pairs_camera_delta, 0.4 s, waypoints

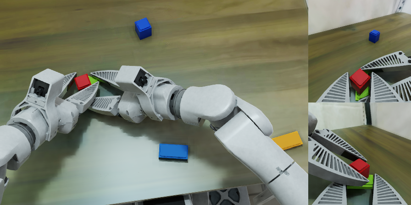R -145 -31 942, -80 -13 59, 39 -86 34, 60. L -158 -44 923, 30 -42 86, 92 37 -14, 47. Camera 882, 0 -37 -93

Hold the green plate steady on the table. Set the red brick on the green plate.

R: rotation rx=-0.1 ry=+0.1 rz=+0.0 grip=-4 | L: position x=+1 y=+3 z=+2 rotation rx=+0.0 ry=-0.1 rz=-0.4 grip=+15
